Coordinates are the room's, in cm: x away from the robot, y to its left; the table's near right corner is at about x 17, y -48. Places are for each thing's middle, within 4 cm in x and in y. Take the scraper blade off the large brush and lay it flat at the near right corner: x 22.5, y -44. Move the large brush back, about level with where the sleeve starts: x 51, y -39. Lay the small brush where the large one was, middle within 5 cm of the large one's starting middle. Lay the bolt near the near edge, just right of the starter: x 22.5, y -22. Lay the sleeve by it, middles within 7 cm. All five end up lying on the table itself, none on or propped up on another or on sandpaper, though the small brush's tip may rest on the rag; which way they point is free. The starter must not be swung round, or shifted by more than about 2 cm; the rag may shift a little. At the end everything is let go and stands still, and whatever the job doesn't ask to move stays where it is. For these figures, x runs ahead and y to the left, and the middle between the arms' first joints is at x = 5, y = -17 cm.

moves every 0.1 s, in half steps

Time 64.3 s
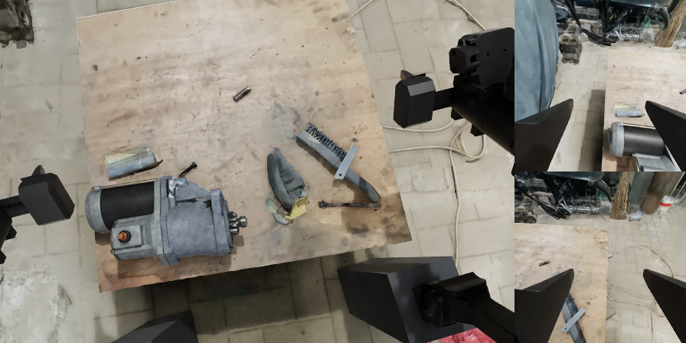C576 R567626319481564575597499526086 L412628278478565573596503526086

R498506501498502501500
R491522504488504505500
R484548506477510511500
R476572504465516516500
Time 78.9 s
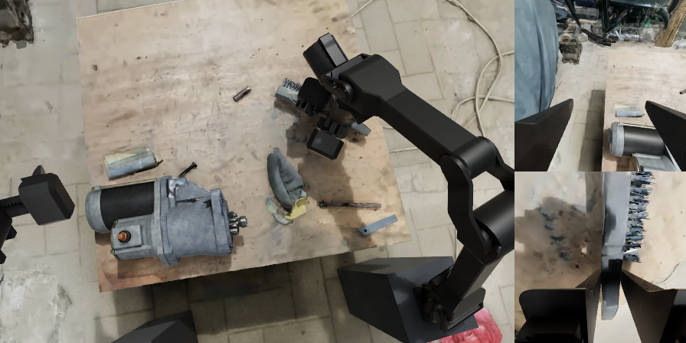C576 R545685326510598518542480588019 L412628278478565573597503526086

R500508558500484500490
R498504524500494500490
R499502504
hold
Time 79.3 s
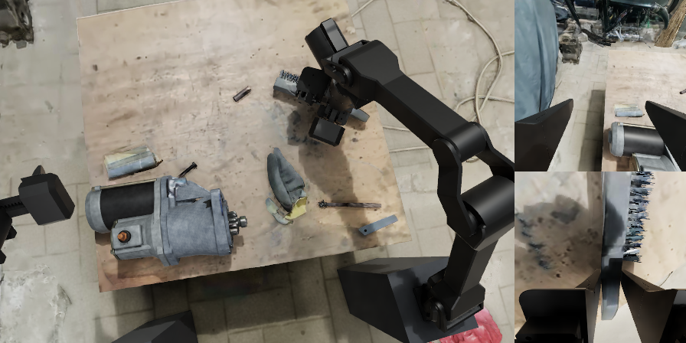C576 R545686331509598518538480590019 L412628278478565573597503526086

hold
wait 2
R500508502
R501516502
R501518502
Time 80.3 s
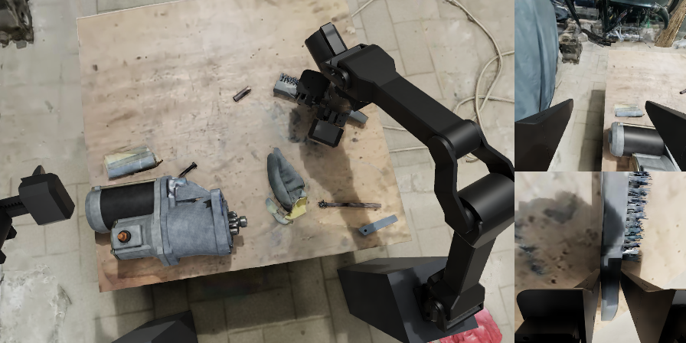C576 R545689332509598518538480590031 L412628278478565573597503526086

R500502500500500500516
hold
R499490498
R497478495
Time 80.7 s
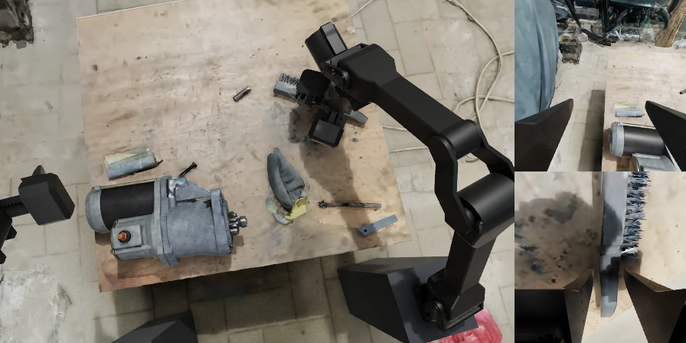C576 R545688332509598518538480590037 L412628278478565573597503526086

R498470493
R500474494
R499478496500500500491
R497480497500500500491
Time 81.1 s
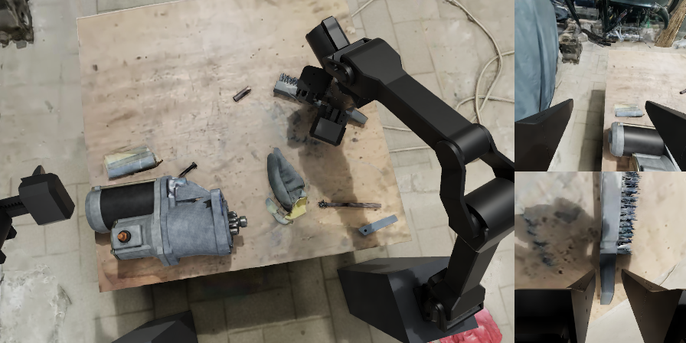C576 R545683331509598518538480590027 L412628278478565573597503526086

R500488498
R500496500500500500505
hold
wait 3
R498502485498498500500
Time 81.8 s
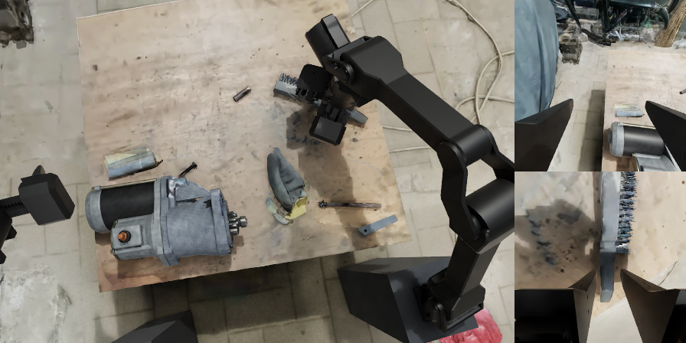C576 R545682330509598518538480590029 L412628278478565573597503526086

R491506446491490496500
R489512394483480487500
R495516353478472482500
R510518334476470480500
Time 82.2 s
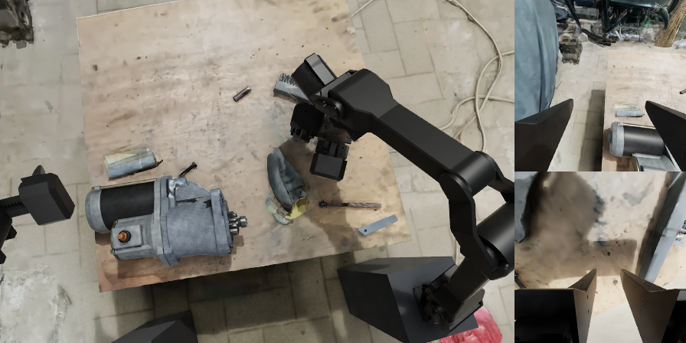C576 R543684308515599508523488596029 L412628278478565573597503526086

R527518334477468478500
R538516349479470478500
R540514382482476483500
R530508427488486489500
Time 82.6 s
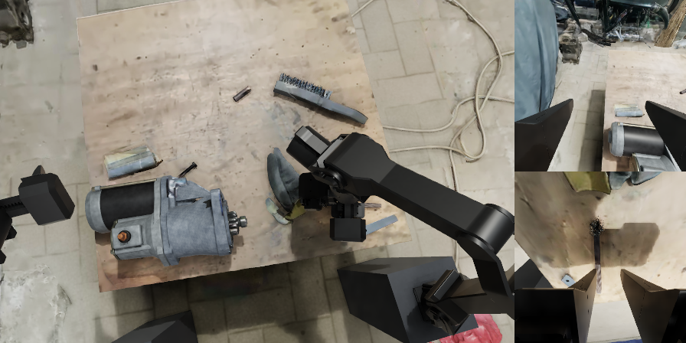C576 R549686282527596499504500600029 L412628278478565573597503526086

R515502471495494495500
R504500493
hold
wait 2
R504510501
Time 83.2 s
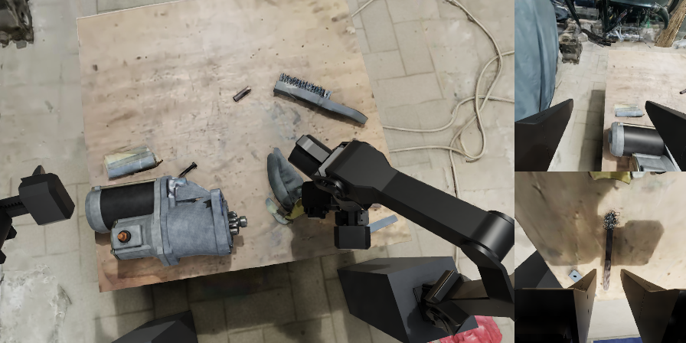C576 R551687280528596498503501600029 L412628278478565573597503526086

R506518501
R506520500
R506520500
R506518501
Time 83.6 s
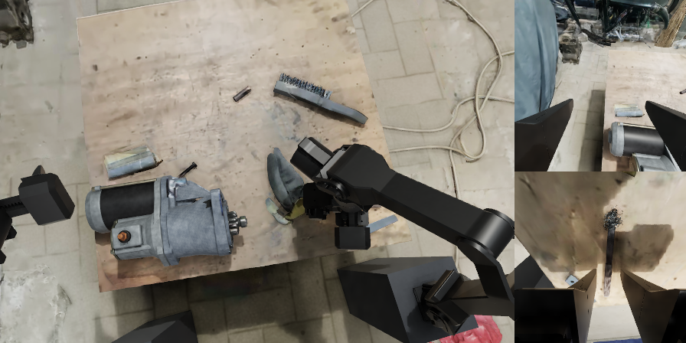C576 R552690280528596498503501600029 L412628278478565573597503526086

R506514501
R504510499
R502504499500498500471
R500502500500500500471
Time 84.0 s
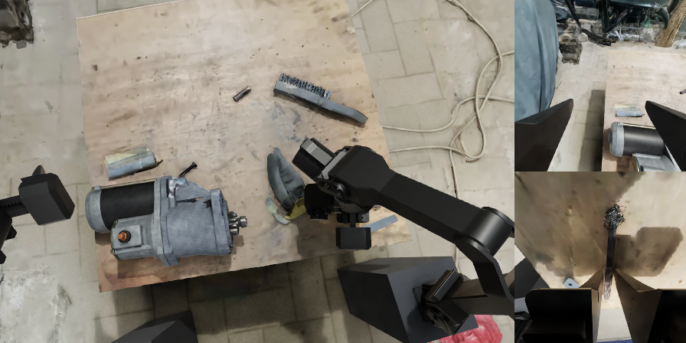C576 R552692280528596498503501600011 L412628278478565573597503526086

R500502500500500500486
R500502500500500500493
R498490500500500500493
R496478499500500498493
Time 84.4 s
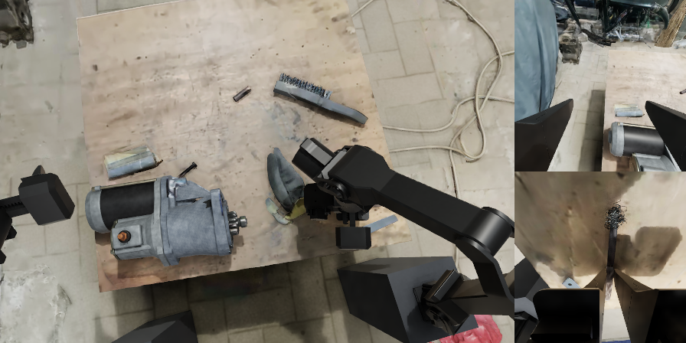C576 R552691280528596499502501600007 L412628278478565573597503526086

R489470501
R490470500
R494480500
R498492501
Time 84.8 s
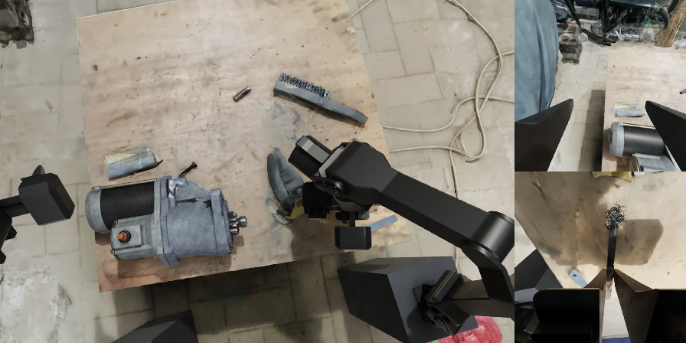C576 R551686280529596499502501600007 L412628278478565573597503526086

hold
hold
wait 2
R495498513
R487498544
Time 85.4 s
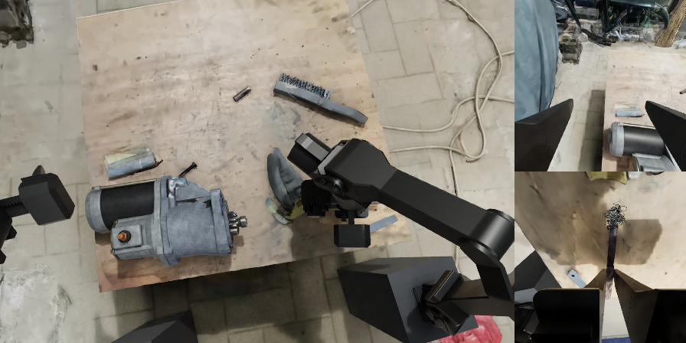C576 R550686282528596499503500600007 L412628278478565573597503526086

R482500580
R485504603
R494508599
R500508568
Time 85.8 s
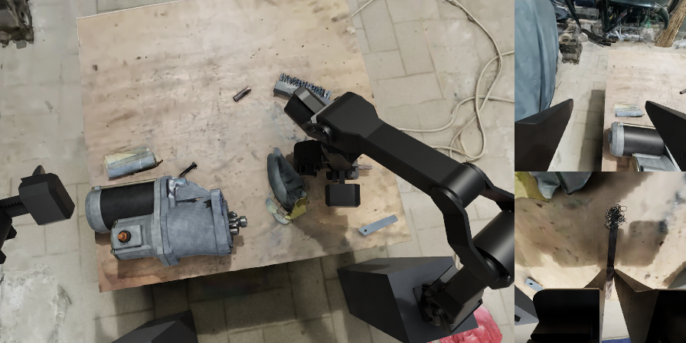C576 R547687300528596499503500600007 L412628278478565573597503526086

R501504529
R499500506
hold
hold
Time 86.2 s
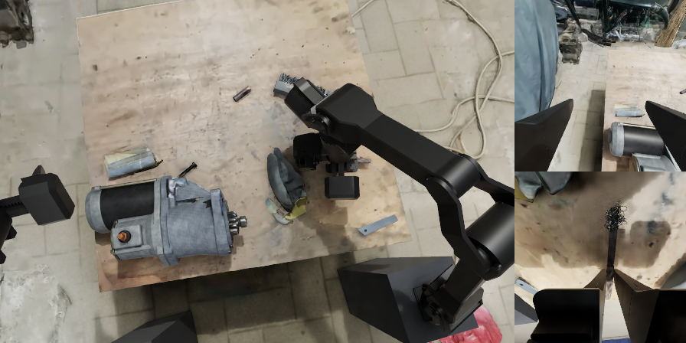C576 R547688302528596499502501600007 L412628278478565573597503526086

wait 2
R504512501
R506522500
R507520498
R504512501
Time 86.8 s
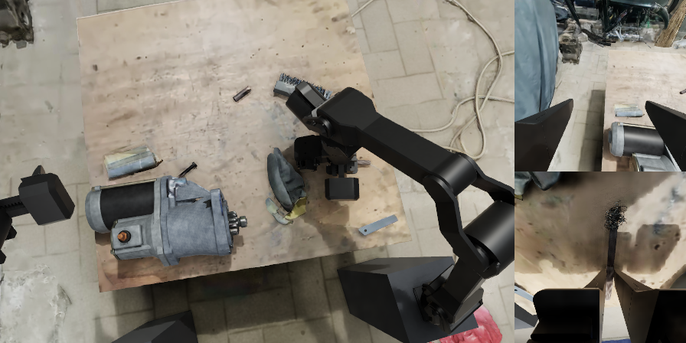C576 R548691302528596499503501600007 L412628278478565573597503526086

R500506500502500500519
R502502500502502500519
R502502499500500500517
hold
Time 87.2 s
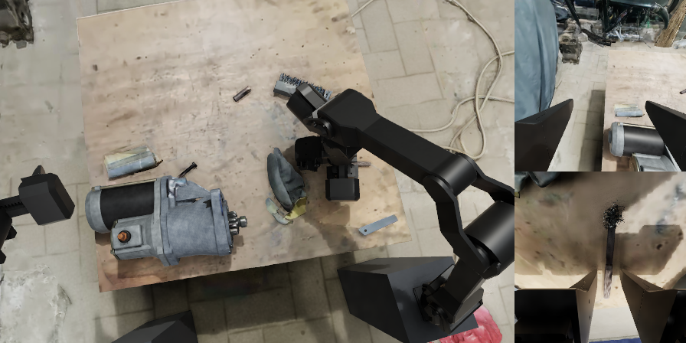C576 R549691302528596499503500600026 L412628278478565573597503526086

R496488499500500500495
R494476499
R491470502
R492470500
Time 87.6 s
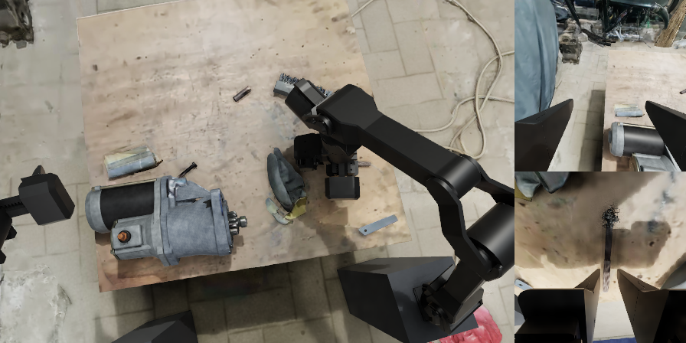C576 R547687302528596499502500600020 L412628278478565573597503526086

R490470500
R490470498
R492472500
R494472500
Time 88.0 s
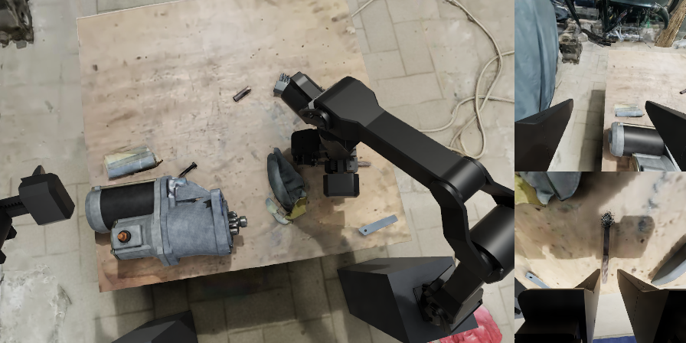C576 R546681302528596499502500600020 L412628278478565573597503526086

R492472500
R492472498
R492470498
R492470498
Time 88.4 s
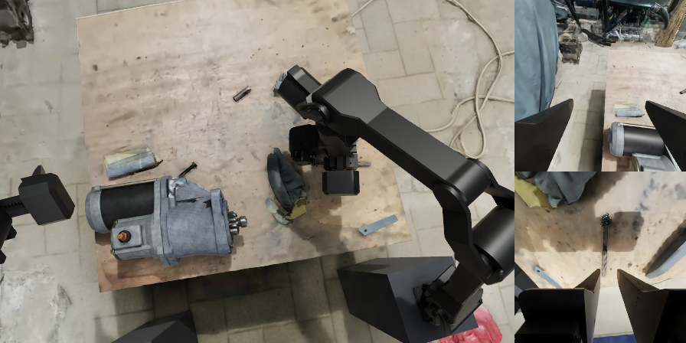C576 R544676302528596500502500600020 L412628278478565573597503526086

R492470500
R492470500
R492472500
R492472500
